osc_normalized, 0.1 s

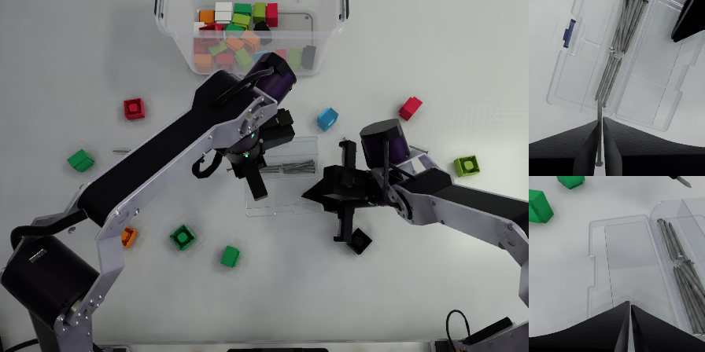R 267 -63 14, 10 68 -72, 99 -12 2, 0. L 316 46 64, 0 -1 -100, -94 -33 0, 2. Camera 119 6 751, 24 1 -97, -3 -100 -2

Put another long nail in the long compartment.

[0.000, 0.000, 0.000, 0.000, 0.000, 0.000, 0.99, 0.016, -0.049, -0.017, -0.006, -0.007, -0.101, 1.00]
